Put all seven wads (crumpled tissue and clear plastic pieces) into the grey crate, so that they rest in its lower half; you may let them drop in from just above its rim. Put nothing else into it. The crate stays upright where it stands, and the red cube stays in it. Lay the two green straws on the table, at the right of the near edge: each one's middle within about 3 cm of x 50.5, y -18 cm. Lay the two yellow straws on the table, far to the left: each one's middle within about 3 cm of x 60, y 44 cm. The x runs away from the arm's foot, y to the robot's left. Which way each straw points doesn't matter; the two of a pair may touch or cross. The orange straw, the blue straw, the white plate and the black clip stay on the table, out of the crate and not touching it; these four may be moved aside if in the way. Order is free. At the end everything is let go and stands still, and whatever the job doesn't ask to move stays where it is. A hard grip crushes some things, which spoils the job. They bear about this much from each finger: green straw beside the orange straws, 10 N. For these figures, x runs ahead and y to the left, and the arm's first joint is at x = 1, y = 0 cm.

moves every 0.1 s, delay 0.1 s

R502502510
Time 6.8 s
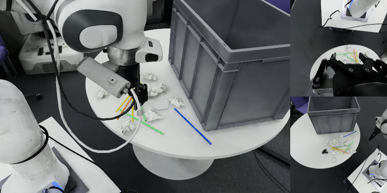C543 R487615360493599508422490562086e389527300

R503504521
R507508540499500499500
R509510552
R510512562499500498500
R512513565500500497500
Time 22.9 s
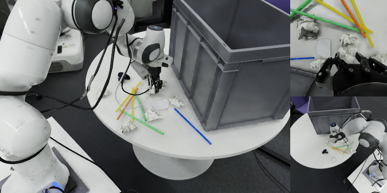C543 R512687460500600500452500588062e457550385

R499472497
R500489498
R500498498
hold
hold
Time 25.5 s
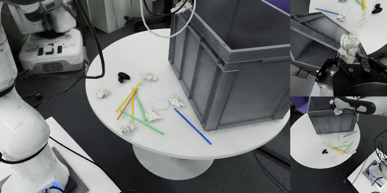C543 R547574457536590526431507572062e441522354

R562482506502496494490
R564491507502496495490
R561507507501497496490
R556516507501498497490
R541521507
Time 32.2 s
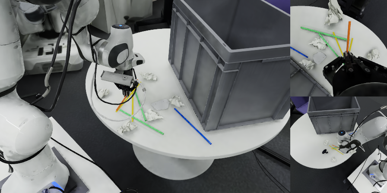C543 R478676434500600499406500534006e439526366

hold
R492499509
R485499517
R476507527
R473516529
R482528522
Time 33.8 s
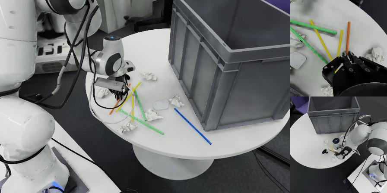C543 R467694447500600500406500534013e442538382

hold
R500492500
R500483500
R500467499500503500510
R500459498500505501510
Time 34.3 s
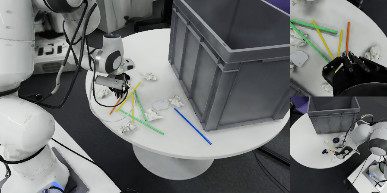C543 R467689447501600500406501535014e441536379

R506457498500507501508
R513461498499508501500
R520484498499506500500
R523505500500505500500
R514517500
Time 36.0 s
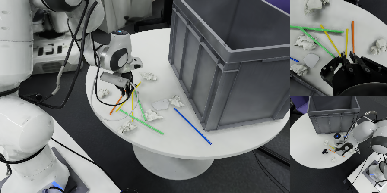C543 R476688445500600500412500547023e443535378

R501512502
R500509501
R500504501500500500482
R500502500500500500482
R500500501500500500485
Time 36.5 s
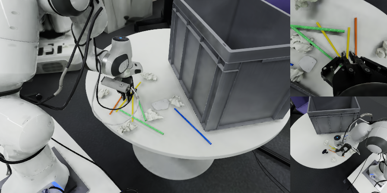C543 R476694445500600500412500547015e444539381

R500500500500500500495
R500493500
R500486500
R499470500
R499459498
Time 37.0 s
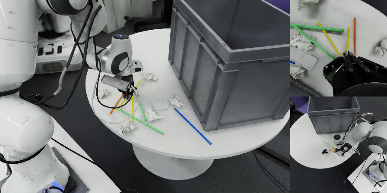C543 R476692446500600500412500547007e444538381

R498461498
R498470497
R498488498
R499497499
hold
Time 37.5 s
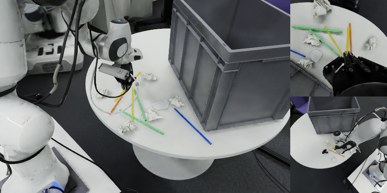C543 R476676445500600500412500547007e439529371

hold
R494500509
R489500518
R480500535
R475499544
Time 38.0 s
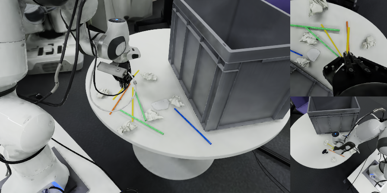C543 R473676451500600500412500547007e438531374

R470498554499499500500
R469498556
R470499558
R470499558499499500500
R470499556
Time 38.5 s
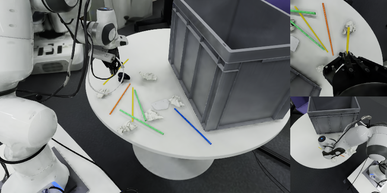C543 R456675480500600500411500546007e435540387

R471499554
R477511545500499499500
R481521538
R490531523
R495532514
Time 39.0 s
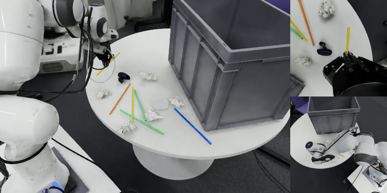C543 R443681503500600500410500544007e431556400

R500527505
R501522503
R501514501
R501509501
R501504502500500500507
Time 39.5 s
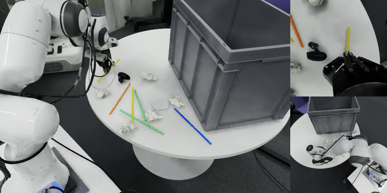C543 R442693505500600500410500544007e431566405

R501501501500500500507
R501500501500500500505
hold
hold
hold
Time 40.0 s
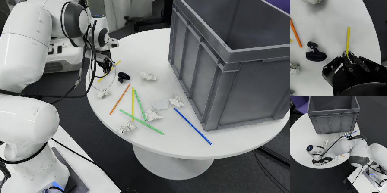C543 R442694506500600500410500544013e431566405

R501490500
R500480500
R503461498499502500540
R505450496499505500540
R524457492500517500540
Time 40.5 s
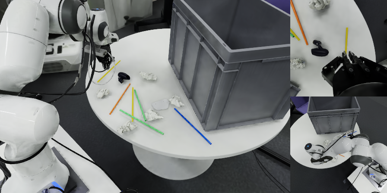C543 R443683506500600500411500546020e431561403

R541470488500528500540
R549491487500531500540
R543499490500531500540
R537502491500531499534
R537502492500532499525
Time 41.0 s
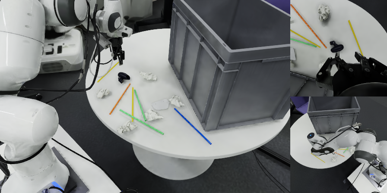C543 R464673501500600500447500585066e435554398

R538501492500532500516
R538501493500531500506
R540501492500531500500
R541502492500531500500
R545502491500530500500
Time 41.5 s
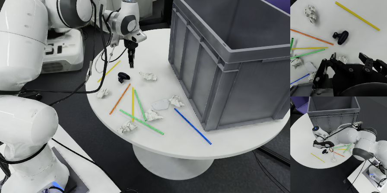C543 R485673496500600500506500600086e439556398

R548502491500529500500
R542504492500521500500
R534506494499514500500
R520509498499507500500
R511509500
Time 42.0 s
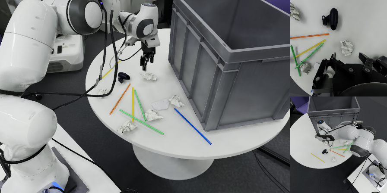C543 R506676491500600499544501590086e446562399

R503505500
hold
hold
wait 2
R497505505501492500500
R495511509501485500500
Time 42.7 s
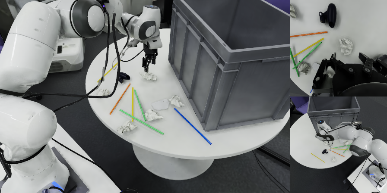C543 R508678491500600499542501591086e447565400

R497525509500488499500
R500533506500493499500
R501532503500497500500
R501524502
R502513502500500500460
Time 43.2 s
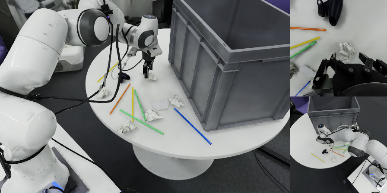C543 R506691494500600499528501596086e449573402

R501510502500500500460
R500505501500500500460
R500502501500500500460
R501500501501500500460
R500501500500500500460
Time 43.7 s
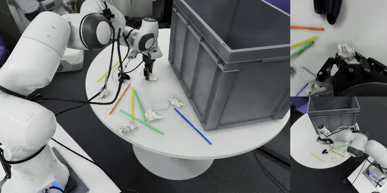C543 R507694494500600499528501596058e450576403

R500494500500500500460
R500487500500500500460
R500471499
R500462498
R499464498
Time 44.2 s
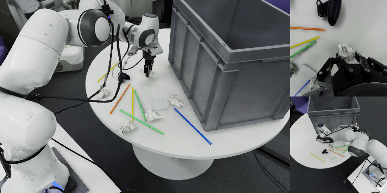C543 R507686495499600500528500596057e449572402

R499473498
R500490498
R501498498
R501502499
hold
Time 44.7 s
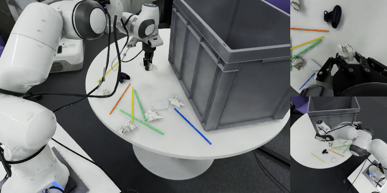C543 R506677494499600500528500596057e448565399

R499490500
R496480499
R494459496500498499490
R495447493501496498490
R499437492502492497490
